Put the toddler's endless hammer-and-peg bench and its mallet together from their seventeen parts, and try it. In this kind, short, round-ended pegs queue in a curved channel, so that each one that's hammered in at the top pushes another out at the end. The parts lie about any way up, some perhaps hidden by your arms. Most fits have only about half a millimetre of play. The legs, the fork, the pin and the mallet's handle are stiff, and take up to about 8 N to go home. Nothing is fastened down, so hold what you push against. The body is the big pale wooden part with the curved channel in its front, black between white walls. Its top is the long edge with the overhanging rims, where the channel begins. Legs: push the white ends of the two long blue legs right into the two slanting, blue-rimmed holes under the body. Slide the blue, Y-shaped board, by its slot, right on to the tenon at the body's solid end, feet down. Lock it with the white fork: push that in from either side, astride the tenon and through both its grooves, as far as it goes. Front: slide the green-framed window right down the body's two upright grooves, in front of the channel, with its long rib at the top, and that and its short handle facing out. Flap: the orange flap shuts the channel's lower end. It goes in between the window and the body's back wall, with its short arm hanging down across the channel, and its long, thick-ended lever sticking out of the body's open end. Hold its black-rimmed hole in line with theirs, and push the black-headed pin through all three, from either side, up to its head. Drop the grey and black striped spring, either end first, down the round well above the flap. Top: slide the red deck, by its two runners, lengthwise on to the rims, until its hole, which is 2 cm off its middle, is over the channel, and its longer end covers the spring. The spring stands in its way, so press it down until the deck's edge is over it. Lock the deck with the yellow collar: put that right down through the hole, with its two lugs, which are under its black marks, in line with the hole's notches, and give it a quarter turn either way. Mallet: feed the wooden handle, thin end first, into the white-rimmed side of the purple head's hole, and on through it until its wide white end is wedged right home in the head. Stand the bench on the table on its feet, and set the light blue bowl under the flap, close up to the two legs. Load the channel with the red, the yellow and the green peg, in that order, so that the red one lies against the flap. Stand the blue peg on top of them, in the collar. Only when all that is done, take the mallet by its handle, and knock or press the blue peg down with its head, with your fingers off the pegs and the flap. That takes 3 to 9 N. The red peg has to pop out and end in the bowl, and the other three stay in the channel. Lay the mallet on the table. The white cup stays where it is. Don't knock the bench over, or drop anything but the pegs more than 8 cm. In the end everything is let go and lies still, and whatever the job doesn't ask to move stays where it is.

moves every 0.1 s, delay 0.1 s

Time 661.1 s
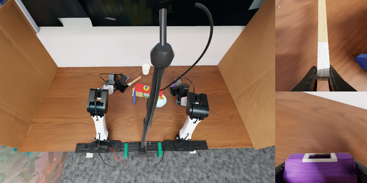C557 R583727415493538592594472519064 L485727411560562551569493428012

R504422539527490469490 L512409502504493502490
R484425535526484472490 L513411493503492502490
R461431527525478476490 L514415480503490503490
R444435520524472479490 L514419473503488503490
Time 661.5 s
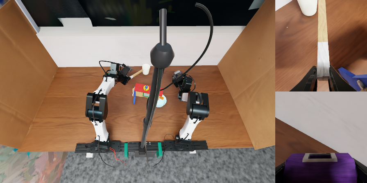C557 R583705425490513599581443516064 L491703408554567551573493432012

R428443510521468482490 L513426463502486504490
R423447503520466484490 L511432458502484504490
R422451494520465486490 L506439451503483504490
R421451487521465487490 L501445447504481504490
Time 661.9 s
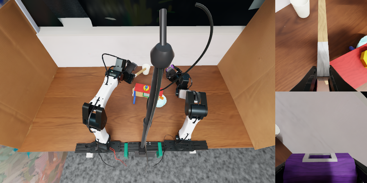C557 R561692426459500591564429529064 L498684391545572552579495439012

R422455478521464487490 L494449444505480503490
R423457472522464488490 L488450443507480503490
R428457465523464488490 L479452444509480502490
R430459460523465488490 L474454445510481501490
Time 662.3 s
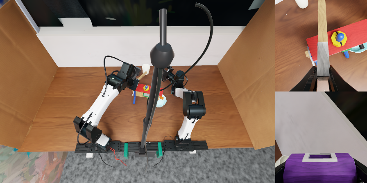C557 R537683419429491570545418535064 L500671368533575557586500449012

R436461456524466489490 L470459450511484500490
R440460452525467490490 L470464456511488500490
R449462453525470492490 L480476478509492499490
R456464454524472493490 L490485498507495499490
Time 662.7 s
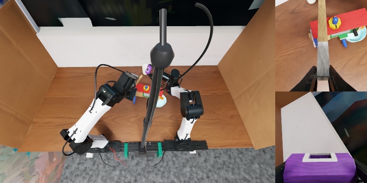C557 R517677405409488539526409532064 L493661351527571565590505456012

R466467463520479495490 L495494507504496500490
R473468470517484497490 L498497507503498500490
R484472482514490499490 L498497506503498500490
R492476490511495500490 L499496505503498500490
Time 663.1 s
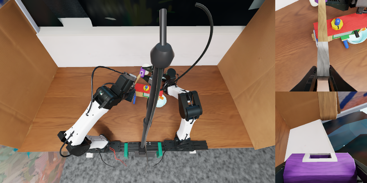C557 R507673395403488519517405525064 L493661351527570566590506458012

R497479496509498501490 L498497505502498500490
R498480498508499501490 L498497505502498500490
R498481498507499501490 L499497504
R498481499506499501490 L499498503
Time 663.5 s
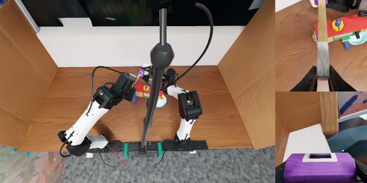C557 R507671395402487518517404523064 L493660352526569567591506458012

R498484499505499501490 L499498502
R499489498504500500490
R500494498
R500497499
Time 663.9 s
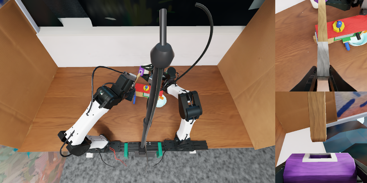C557 R507667394402486516517403518064 L493660352526569568591507459012

hold
R500502501
R500502501
hold
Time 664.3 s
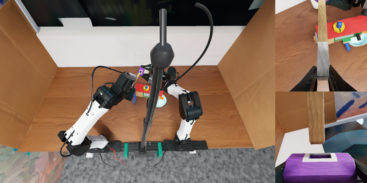C557 R507667394402486516517403517064 L492660352525569568591507459012

hold
L502500502
L504500504500500501490
L506500505500500502490
L506500506
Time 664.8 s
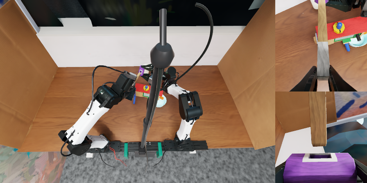C557 R507667394402486516517403518064 L493660354525569568591507460012

L503500503
hold
hold
hold
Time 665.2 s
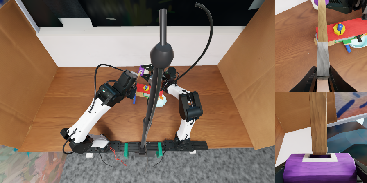C557 R507667394402486516517403518064 L494660355524569568591508460012

L502501503501501502490
L503501508
L503502507
L502502505
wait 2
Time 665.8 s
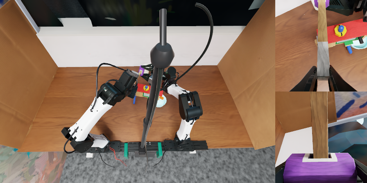C557 R507667394402486516517403518064 L495660356523569568591509460012

hold
L502502504499502500490
L504503506498503500490
L505503508
L505503508499501499490
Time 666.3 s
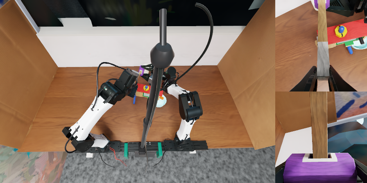C557 R507667394402486516517403518064 L495661358524570568591510459012

L506502508
L505503507
L505504508
L505504508
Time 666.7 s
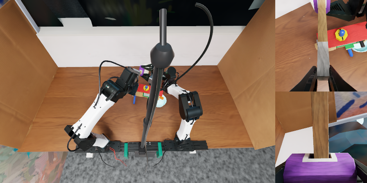C557 R507667394402486516517403518064 L496661362524569568591509459012

L505503508
L505502508500500499490
L503501505
L502500502
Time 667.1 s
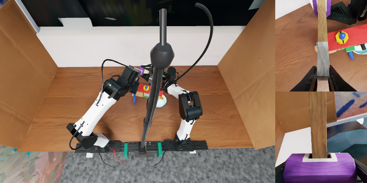C557 R507667394402486517517403518064 L498662364524569568591509459012

hold
hold
L505501502499500499508
L510503504499500498500
L509503508
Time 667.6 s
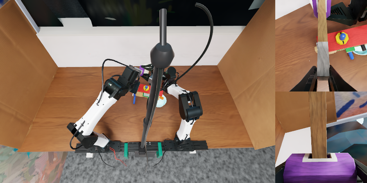C557 R507667394402486517517403518064 L498662365523569568591509459012

L506503509
L505504513
R498501498 L504505515
R497501497 L507506515
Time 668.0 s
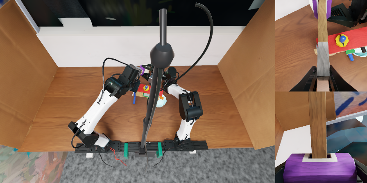C557 R508667396403485520518403518064 L498662367525569568590509458012

R496501495500497499490 L510507514499498499500
R495501493500496499490 L513508515
R494501492501495499490 L515509516499498499500
R492501491501495499490 L512509518
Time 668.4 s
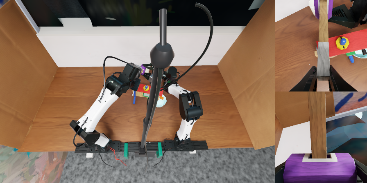C557 R510667398404485523519404518064 L500662369525569568590509458012

R490501489501494499490 L509510520
R489499487502493499490 L508509517
R488499484502492499490 L508509514
R487499483502491498490 L508509512499498498500
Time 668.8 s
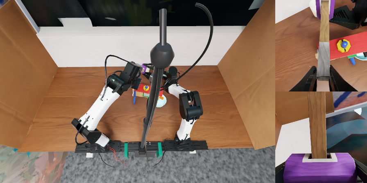C557 R511668399405485526520404518064 L500662371524569568590510458012

R487499482502491498490 L508508512499498498500
R487499482502490498490 L508509512499498498500
R487499482502490498490 L508509511499497498500
R487499482502490498490 L508509511499497498500
R487499482502490498490 L508509511499497498500
R487499482502490498490 L508509511499497498500
R487499482502490498490 L508509511499497498500
R487499482502490498490 L508509511499497498500
R487499482502490498490 L508509511499497498500
R487499482502490498490 L508509511499497498500
R487499482502490498490 L496504495499499499500
R487499482502490498490 L484498479500500500500
R487499482502490498490 L485498480
R494499490501495499490 L488498484
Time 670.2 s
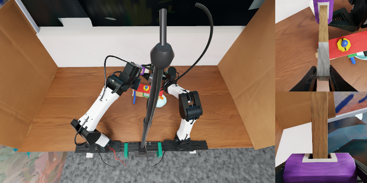C557 R506668395403485517518403518064 L498662369525569568590509457012

R503499499 L493499491
R505499501 L493500493
R504499501 L493500493
R503499500 L493501493
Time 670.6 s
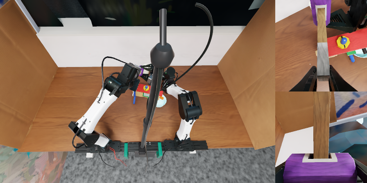C557 R505668394402486516517403518064 L498662368526569568590509457012

R502499501 L494500494
R503499502 L494500496
R504498504 L495499498
R504499505 L495499499
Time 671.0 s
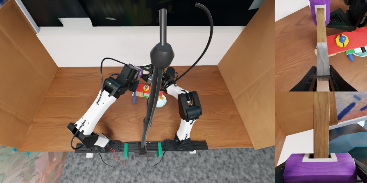C557 R505667392402486513516403518064 L498662366526569568590508457012

R504499505499503501490 L496500500
R503500505 L496500500
R503500505 L496500500
R503500505 L496500500
R503500505 L496500501
R503500505 L496500501
R503500505 L497500500
R503500505 L497500500
R503500504 L497499501
R503500504 L498499501
R503500504 L498499501
R503500504 L498499501
R503500504 L498499501
R503500504 L498499501
R503500504 L498499501
R503500504 L498499501
R503500504 L498499501
R502500504 L498499501
R503500504 L503504502498497498500
R503500504 L507508503496494497500
R502500504 L507509507496495498500
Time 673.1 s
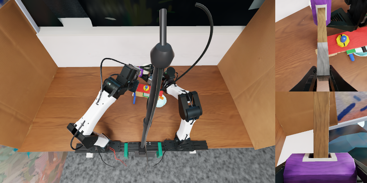C557 R505667392402486513516403518064 L497662366525568568590509458012

R502500504 L506509511497498499500
R502501504 L506509515497499499500
R502501504 L504511519496498499500
R502501503 L508512519496498499500
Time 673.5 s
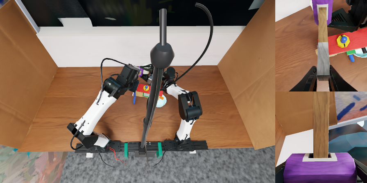C557 R506667393402486515517403518064 L497662367525568568591508458012

L511512519496497499500
R499502499 L511511516497497499500
R497502497 L509511515497497499500
R495502496 L508510513497497499500
